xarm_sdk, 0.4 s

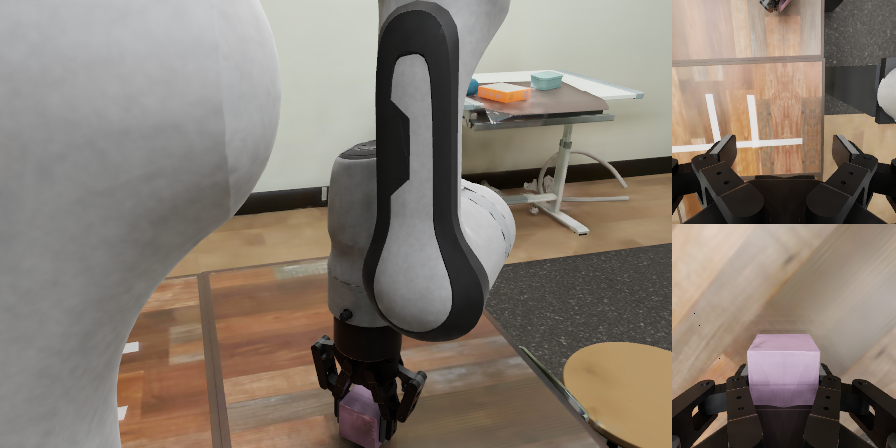R 303 -16 33, -1 1 -100, -73 -68 0, 46. L 323 244 445, -4 2 -100, -100 4 4, 85. Camera -203 153 528, 88 -23 -42, -25 -97 0
right.set_servo_cartesian([303.1, -15.5, 33.0, -180.0, 0.6, -46.9])
right.set_gripper_position(463)
left.set_servo_cartesian([323.0, 243.7, 445.2, 177.8, 0.8, -92.4])
left.set_gripper_position(849)

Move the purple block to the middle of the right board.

right.set_servo_cartesian([304.5, -16.0, 26.9, -179.8, 0.2, -48.0])
right.set_gripper_position(61)
